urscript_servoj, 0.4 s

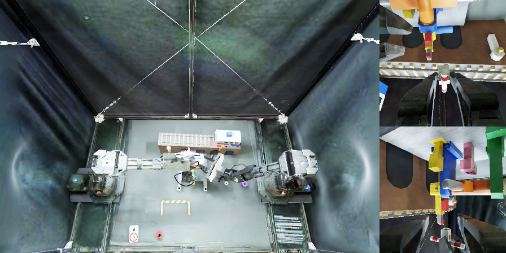R joints -1 2 53 -135 41 -25, 109 -49 131, 48 80 -36, -86 51 0, 38. L joints 2 19 -12 30 80 87, 133 11 183, 50 -3 -87, 2 100 -2, 14. Camera -228 7 1228, 44 0 -90, 0 -100 0
servoj([-0.0251, 0.0358, 0.9203, -2.3567, 0.7189, -0.4335]) # right
rq_move(99) # right
servoj([0.0414, 0.3317, -0.2037, 0.5232, 1.3919, 1.5242]) # left
rq_move(200) # left

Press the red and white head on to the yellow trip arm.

servoj([-0.0625, 0.1011, 0.8620, -2.4042, 0.7077, -0.4178]) # right
rq_move(96) # right
servoj([0.0414, 0.3316, -0.2014, 0.5236, 1.3919, 1.5242]) # left
rq_move(255) # left
